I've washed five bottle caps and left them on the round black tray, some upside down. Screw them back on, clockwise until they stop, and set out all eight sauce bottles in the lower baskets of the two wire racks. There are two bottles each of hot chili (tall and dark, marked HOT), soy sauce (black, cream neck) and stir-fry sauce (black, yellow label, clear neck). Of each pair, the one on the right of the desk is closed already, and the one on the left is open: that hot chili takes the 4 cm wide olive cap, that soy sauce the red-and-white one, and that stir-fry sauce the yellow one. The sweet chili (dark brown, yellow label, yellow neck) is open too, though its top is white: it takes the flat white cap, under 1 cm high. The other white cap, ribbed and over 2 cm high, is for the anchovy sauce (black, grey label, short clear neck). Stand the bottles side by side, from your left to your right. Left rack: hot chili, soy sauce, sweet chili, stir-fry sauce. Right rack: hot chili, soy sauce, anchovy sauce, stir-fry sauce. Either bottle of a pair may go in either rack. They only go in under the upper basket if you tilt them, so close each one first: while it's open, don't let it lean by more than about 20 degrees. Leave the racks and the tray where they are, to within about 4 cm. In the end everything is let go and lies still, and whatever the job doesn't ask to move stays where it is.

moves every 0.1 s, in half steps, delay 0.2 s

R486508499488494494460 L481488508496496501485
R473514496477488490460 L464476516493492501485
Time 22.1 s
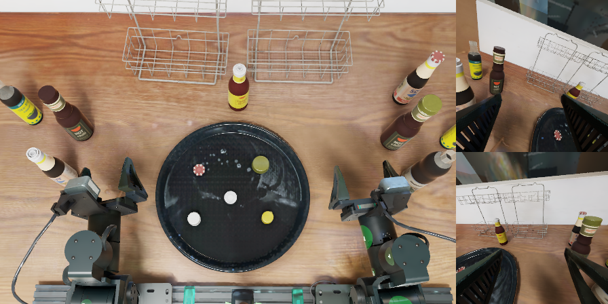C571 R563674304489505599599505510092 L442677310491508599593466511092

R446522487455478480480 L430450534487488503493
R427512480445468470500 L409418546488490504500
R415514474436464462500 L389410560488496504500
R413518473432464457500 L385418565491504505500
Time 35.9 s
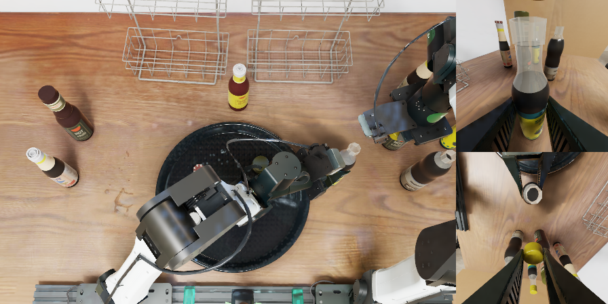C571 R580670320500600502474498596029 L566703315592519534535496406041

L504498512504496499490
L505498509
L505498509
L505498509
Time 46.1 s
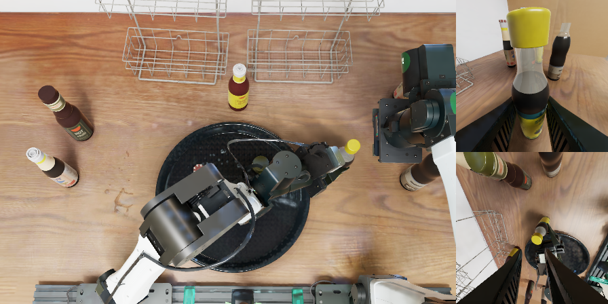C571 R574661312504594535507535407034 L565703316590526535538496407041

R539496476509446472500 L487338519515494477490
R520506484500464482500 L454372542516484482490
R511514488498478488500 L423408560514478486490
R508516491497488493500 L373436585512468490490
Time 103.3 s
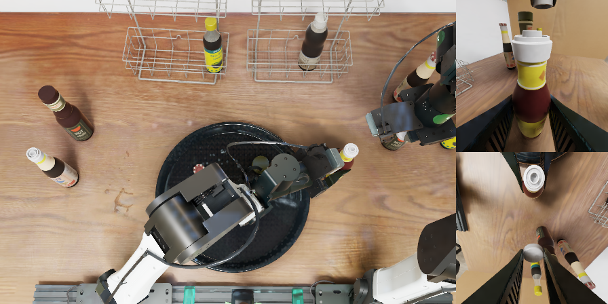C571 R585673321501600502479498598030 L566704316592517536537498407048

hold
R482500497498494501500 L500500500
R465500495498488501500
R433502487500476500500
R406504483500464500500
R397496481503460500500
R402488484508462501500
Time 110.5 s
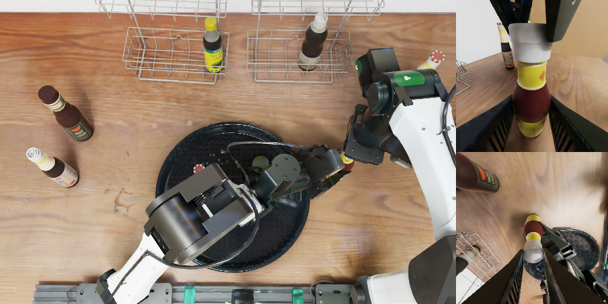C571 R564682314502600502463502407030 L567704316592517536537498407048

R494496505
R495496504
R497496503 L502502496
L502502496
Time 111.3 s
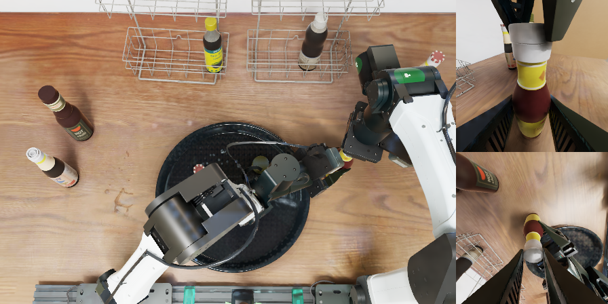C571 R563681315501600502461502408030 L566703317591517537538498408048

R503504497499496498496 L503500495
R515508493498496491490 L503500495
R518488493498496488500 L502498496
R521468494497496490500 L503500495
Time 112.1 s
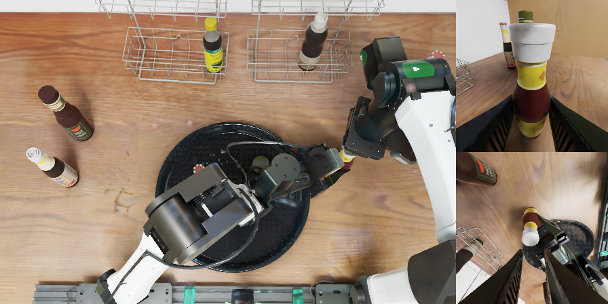C571 R561675315496600503465501406033 L566704317591517537538498407048

R578450473539426466500 L502474499
R580462466535418461500 L500448500
R577474468528420459500 L497402500
R570478469524422460500 L498358501505500493490
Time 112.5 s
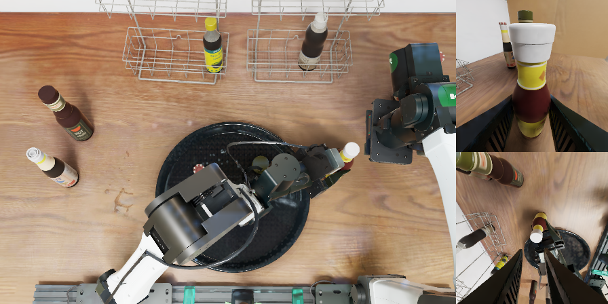C571 R570664312502596527494527404033 L566704316591520536537497407048

R552490476516436466500 L489344512512498483490
R536498481510448474500 L479348525518496475490
R517510489502466483500 L441390545521490475490
R509516492497478490500 L402432569521484478490
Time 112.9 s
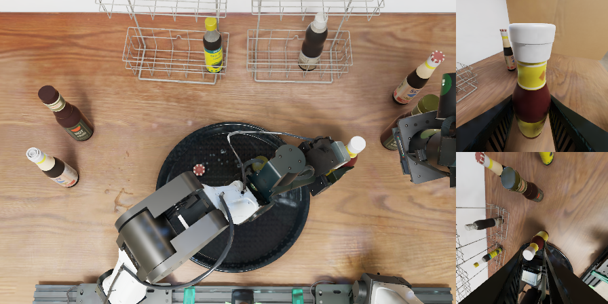C571 R579659309506590543528540413033 L565688315592519535536497407048

R506516495497488493500 L364460595519476482490
R508516494496494495500 L350468604519474485490
R508516494 L344464596520474486490
R509516495 L343458586521474488490
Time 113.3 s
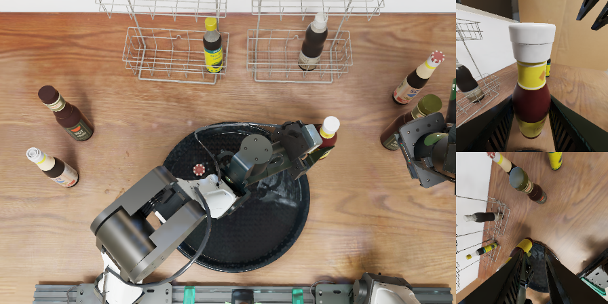C571 R579659308505590544537539416033 L543684330587507548548500412048

R507510497 L342458575521474491490
R504506499 L340460566519472495490
L336462558517470496490
L334462552519468498490
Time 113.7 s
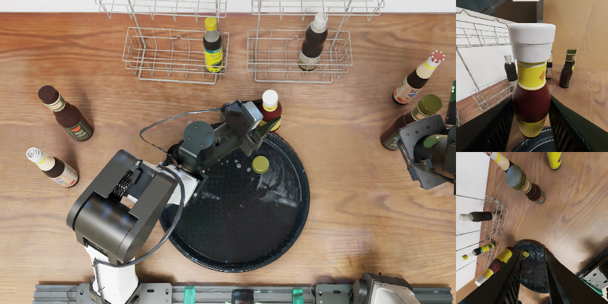C571 R580660308505590543538538416033 L519683343579501561561502421048

L332460547517466499490
L331462542516464500490
L354460536514468501490
L377460533515470503490
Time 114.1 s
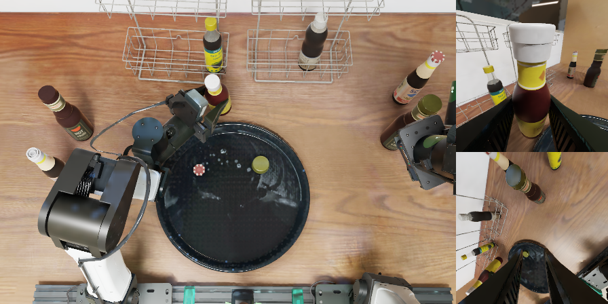C571 R580661308505590543538537416033 L490682352565498576576504435048

L427462536514478504490
L459466541513484503490
L489464550513490503490
L499460560514492501490
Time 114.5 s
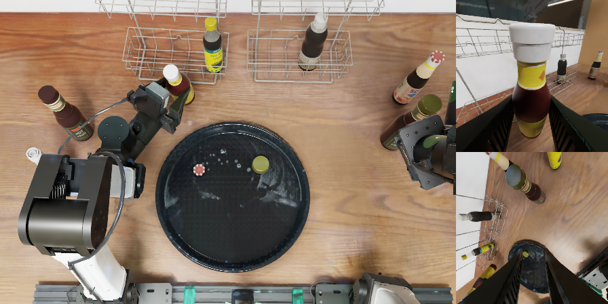C571 R580661308505590543538537416033 L476681357556498583583506444048

L498472548511492501490
L494486533507492502490
L493490523506492501490
L492486522507492502490
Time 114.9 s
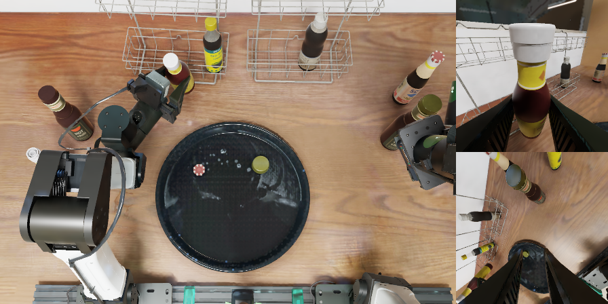C571 R580661308505590543538537416033 L477678361556495583583508445048

L492484522507492502490
L492482522508492501490
L492486519506492501490
L494492512503494500490
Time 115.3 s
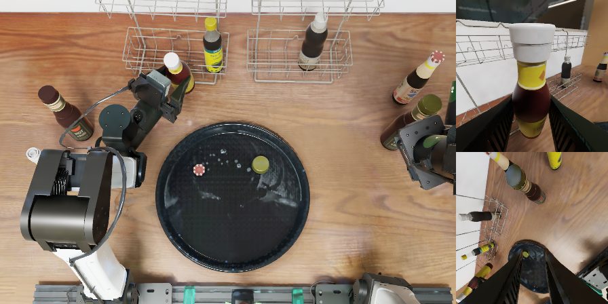C571 R580661308505590543538537416033 L476678362555495583584509446048

L497494505
hold
hold
hold
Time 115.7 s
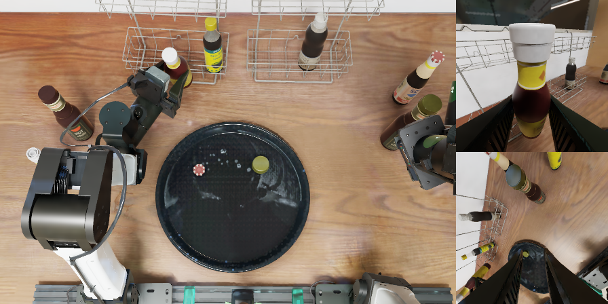C571 R580661308505590543538537416033 L476677364552494585585510448048

hold
R508518507507498487540 L505500516507502499490
R514534514511496473540 L511498532512502498490
R526572520518490446533 L513502557520502499490
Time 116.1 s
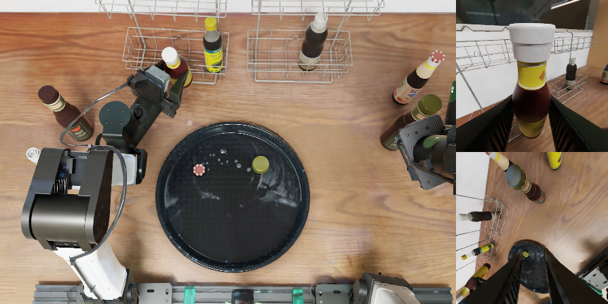C571 R581661309507589545538539416053 L476676364552493585585510448048

R534598529524486424514 L512506572526500497490
R544624526524486403507 L506514575524500498490
R555632523523490389500 L503524567517498499490
R556620509514496388500 L501528546507498499490
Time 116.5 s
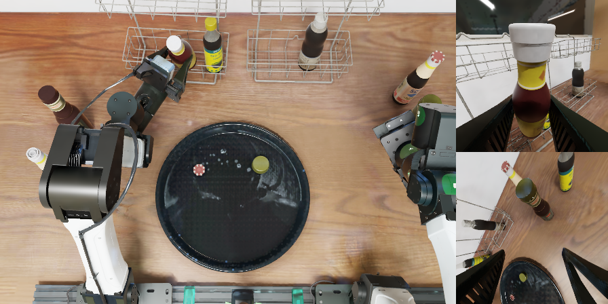C571 R583675318529570566555544429086 L478676376553480582585517449048

R553608493501502391500 L500526528
R546584491490504408500 L500526518499500498490
R541572490478504425500 L500528518
R535552505474502449500 L498532517497500500490
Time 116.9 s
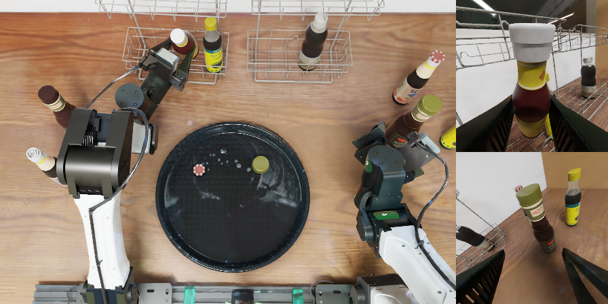C571 R591691323557527577574525437086 L479682383553478582585518450048

R532542518472500469500 L500536516
R523526515481500482500 L498536517
R507506518492496491500 L500536518
R496496521496494495500 L500532523494500499490
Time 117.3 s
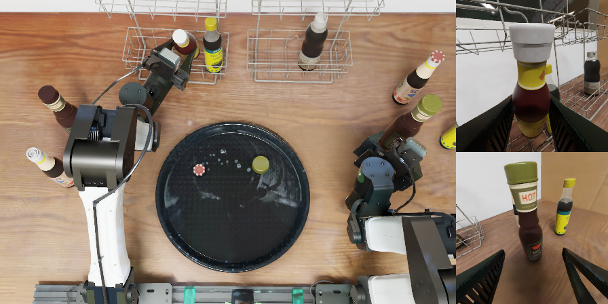C571 R595698323563526573574506434086 L479688386553479582585517450048

R495496519497494497500 L500528526490500500490
R495496519 L501508527483500501490
R494494521 L500492523478500502490
R495496517 L500482516477500500490
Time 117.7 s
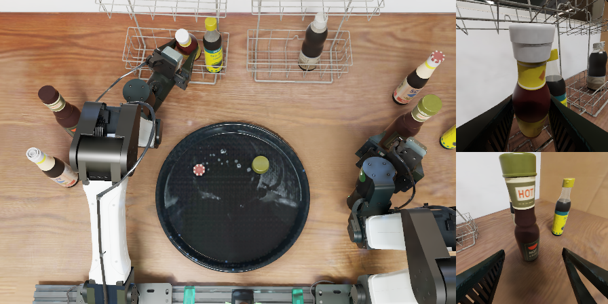C571 R596698323563525573575504434086 L479694391553486583585514448048

R496500511 L499462511480500501490
R498504504 L499462506479500499490
R498504501 L498462501479500499490
L498468501483500498490
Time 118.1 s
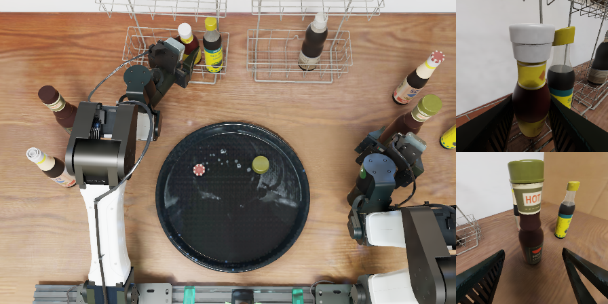C571 R595697325562525575576504436086 L479699393553506585584505447048

L498472501486500499490
L500484503489500499490
L500496500489500499490
L500496497493500498490
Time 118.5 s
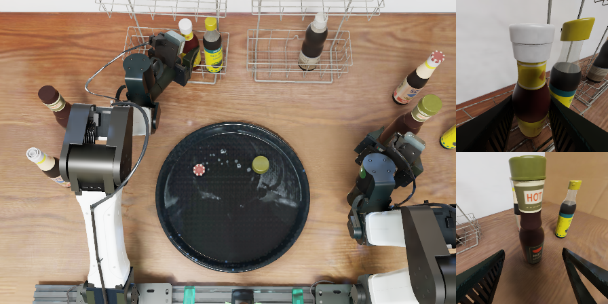C571 R595697325562525575577504436086 L479700394553515584585500447048

L501494494
L499494493
L499494493
L499494493
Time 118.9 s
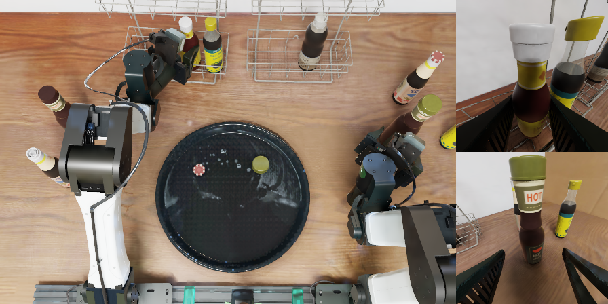C571 R595697325562525575577504436086 L479700394553515584585500447048

L499494493
L499494493
L501494494
L501496494
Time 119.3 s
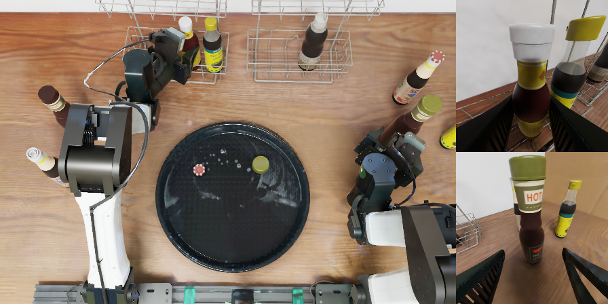C571 R595697325562525575577504436086 L479700394552517584585498447048

L501496494
L499496496
L500496497
L500496500
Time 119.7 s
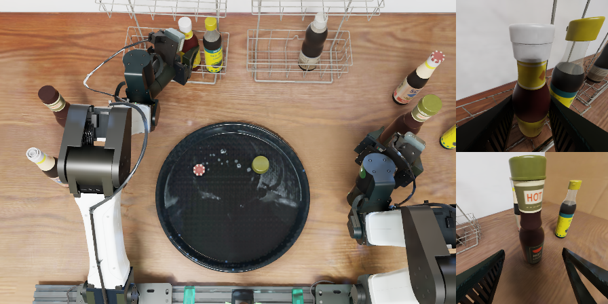C571 R595697325562525575577504436086 L479700394552517584585498448048

L500496500
L500496500
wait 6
R510504515 L500498500500502500514
R520510530 L500500500500502500512
R531512542 L501498502500502500511
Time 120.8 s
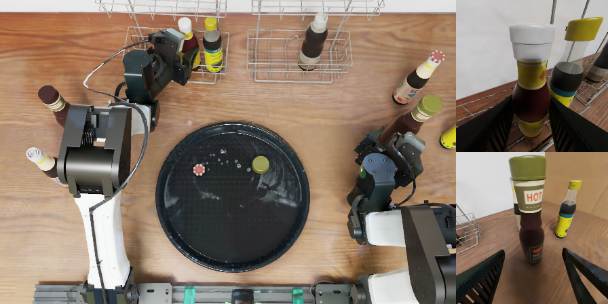C571 R596698327562526574576503435086 L479698394552516584585498447053

R533512548 L502520499
R527510543500494500484 L485540479491500502500
R520508538500494500484 L470540457491498502500
R514504530502494499492 L455538428491498502500
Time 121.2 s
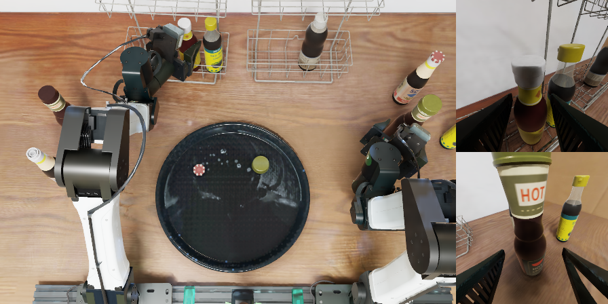C571 R601700332564526573574504433078 L480694393553513584584500446059

R512502524502494499500 L438522417494498502500
R507502515 L428508414493482501527
R502500509 L428508414490466500527
R499498506 L414514407484434500513
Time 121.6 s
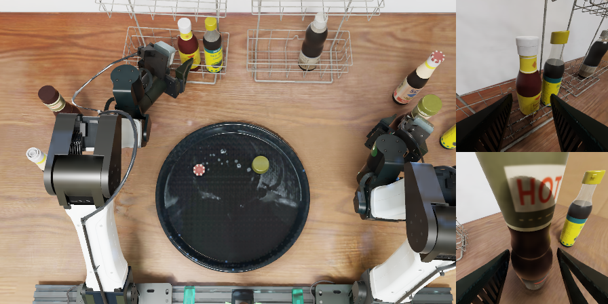C571 R604701336563526573575504434071 L471697379550515585586498449079

R500496503 L388516403480404498500
R500496503 L363516398478380495500
R500496503 L352514394481368495500
L337518388483360495500
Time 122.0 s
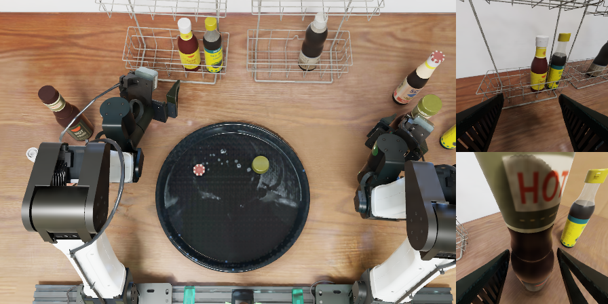C571 R603701337562526574576504435071 L458695363514522597599494487085

L328520377486354499500
L337518382491360502500
L352510391499368506500
L376506420506392508500
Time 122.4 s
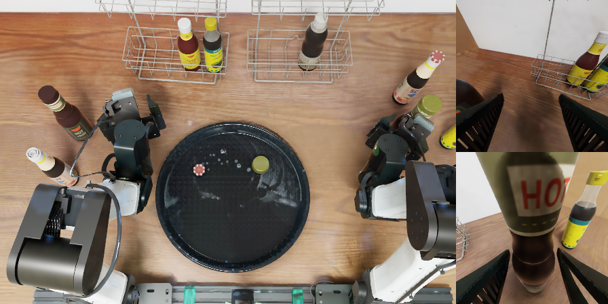C571 R603701337562525575576504436071 L439697349461532586590496542085

L398494451513412510500
L419498483512440508500
L431518494503462507500
L448522493498478507500
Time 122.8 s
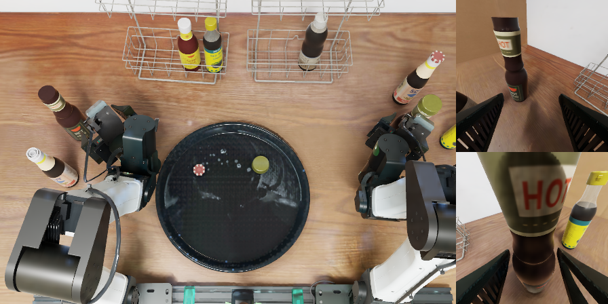C571 R603701337562525575576504436071 L423696342426528562563494578085

L469522494493486508500
L484522493491490508500
L485522491489492506500
L485520491489492506500
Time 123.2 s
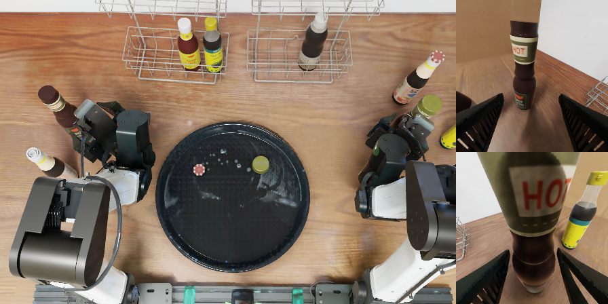C571 R603701337562525575576504436071 L419696342424526559559492580085

L485520491489492506500
L488516492492492506500
L491510492494494505500
L495504497495496504500
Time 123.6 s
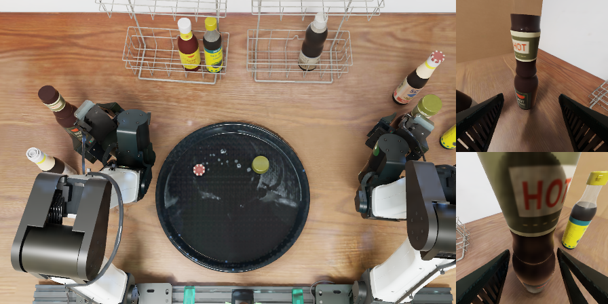C571 R603701337562525575576504436071 L418699341422527556557495582085

hold
hold
hold
hold
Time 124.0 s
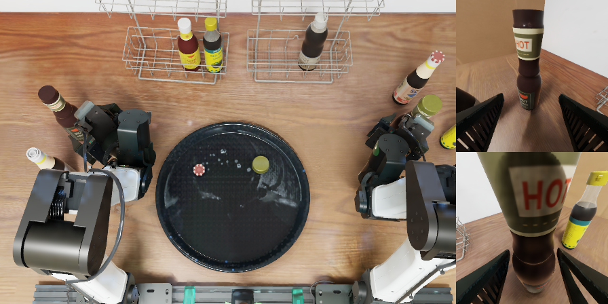C571 R603701337562525575576504436071 L417699341421526555556497583085

R502500499500500500460 L484508505
R502500499500500500460 L468514511
R500500500500500500460 L455518521
R500500500500500500460 L456520531499508498500
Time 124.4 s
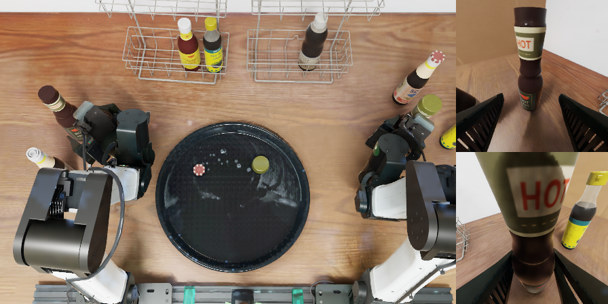C571 R603701337562525575576504436054 L413700341419525552553497585085

R500478500500500500460 L465518536499510498485
R500454500 L475516536496512498485
R500410500 L487512531496512498492
R499370506510500500490 L490508526499510498500
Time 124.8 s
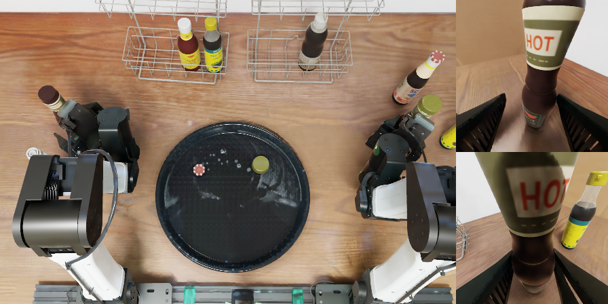C571 R603701336562528573576501435054 L406702345418525552553497585071

R494352518522494498490 L499504521500508497500
R488344533532488495490 L504504515500508497500
R460376540531472493490 L507500512503508497500
R433408539526458491490 L508502509502506499500
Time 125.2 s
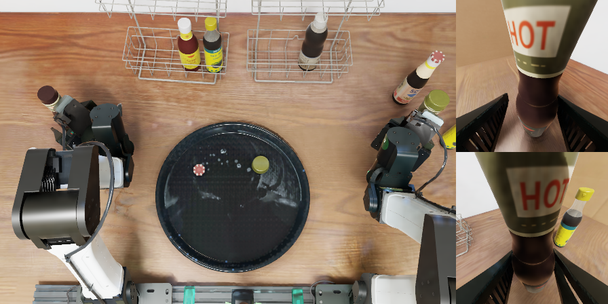C571 R602687334559531575579501438054 L404703347419526553554498584071

R389428544524442491490 L506502508500506497500
R349440543522432490490 L506502508500506497500
R319454541520424489490 L505500506503506497500
R313460539518424488490 L504500505
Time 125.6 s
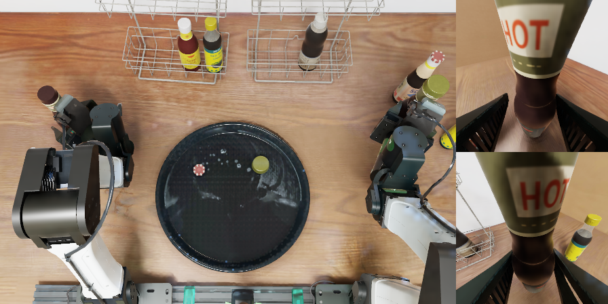C571 R591681339543522588590502456054 L404703347420526554555498583071

R314464538518426488490
R316476536514428489490
R316476536514428489490
R312460542521426491490 L499502496
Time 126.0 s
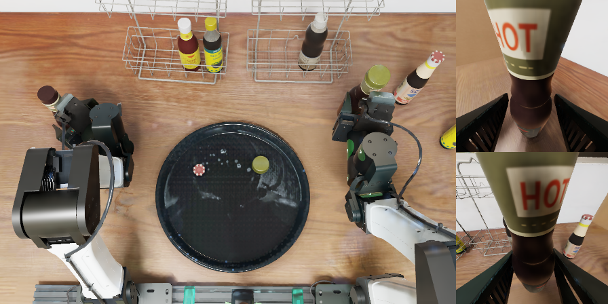C571 R563680344507516598600499493054 L405703348421526556557497582071

R317438553529426494490 L499502496
R322432557532426495490 L499502496
R350438560527438496490 L500504497
R373444562523450497490 L500504497
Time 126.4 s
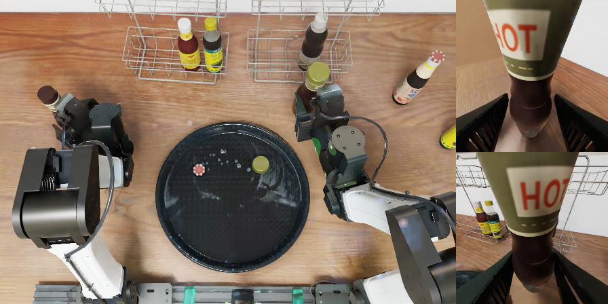C571 R538681351473512596596495528054 L404703348421526556557496582071

R406444556522466498490 L500504497
R430444547518478500490 L499504496
R452448526517486502490 L500502497
R463448515515490503490
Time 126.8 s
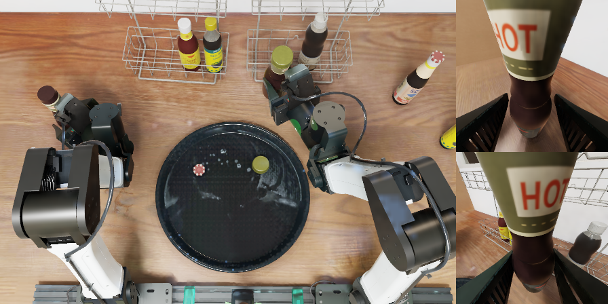C571 R525680360457510590589491544054 L404703348421526556557496582071

R469450510514492504490
R469448510514492504490
R469448510514492504490
R471448508514492504490
R477456506514494504490
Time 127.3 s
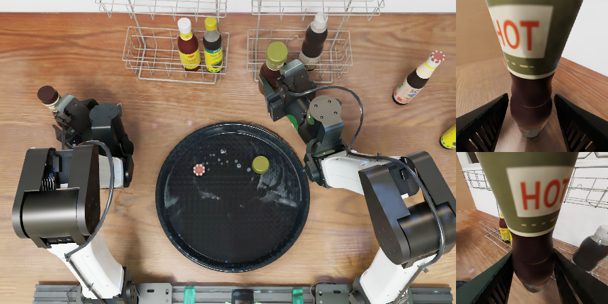C571 R524680361455509589589491545054 L404703348421526556557496582071

R487470503510496502490
R496482501
R498490501
R500492500
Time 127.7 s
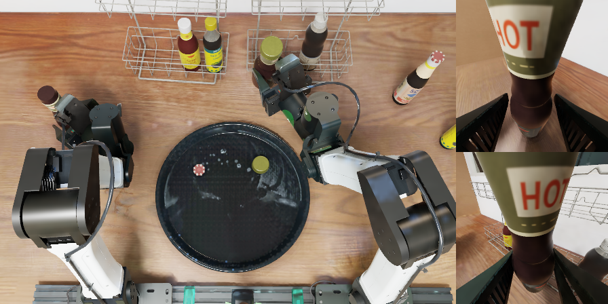C571 R521675362453504588587490548054 L404703348421526556557496582071

R500494500
R500494500
R500496500
hold
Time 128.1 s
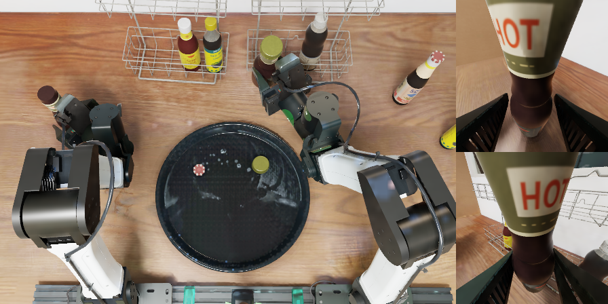C571 R521675362452504588587489548054 L404703348421526556557497582071

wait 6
R502496512507500499490 L500498500500498500460
R502492522516500500490 L500498500500498500460
R503500544523500500490 L500496500500498500460
R505524560522500495490 L500496500500500500460
